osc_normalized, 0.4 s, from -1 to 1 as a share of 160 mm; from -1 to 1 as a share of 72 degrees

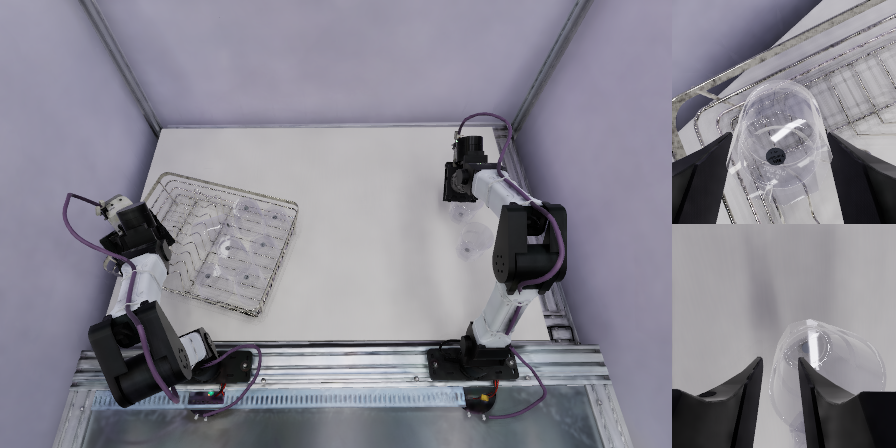R 426 -319 77, 54 -11 -84, -12 -99 6, 30. L 261 484 108, 47 64 -61, 74 -66 -11, 74. Camera -177 5 960, 51 0 -86, -1 -100 -1

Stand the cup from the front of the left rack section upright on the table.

[-0.003, 0.005, 0.459, -0.001, -0.144, 0.000, 0.32, 0.041, -0.068, 0.117, 0.018, -0.045, -0.030, 0.28]
